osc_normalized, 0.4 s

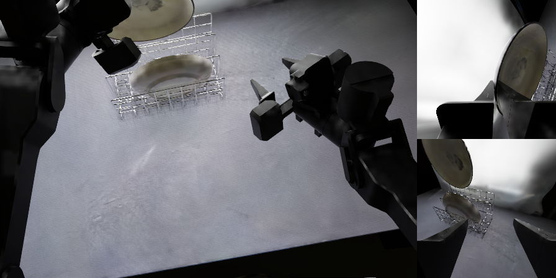R 436 -185 220, 87 36 -34, 39 -92 1, 66. L 573 52 336, 84 -41 -36, -52 -38 -77, 3. Camera 150 -4 757, 34 -8 -94, -24 -97 0

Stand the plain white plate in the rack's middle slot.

[0.000, 0.000, 0.000, 0.000, 0.000, 0.000, -0.53, 0.009, -0.014, -0.037, -0.006, 0.018, -0.001, 1.00]
